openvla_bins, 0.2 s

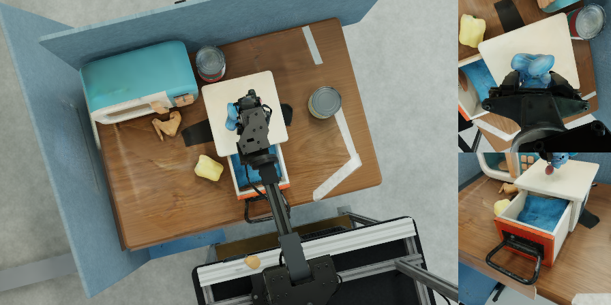R 28 -70 924, -8 -14 99, 9 -99 -14, 39. Camera 1071, 0 -5 -100

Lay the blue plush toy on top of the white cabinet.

128 128 128 127 128 128 0
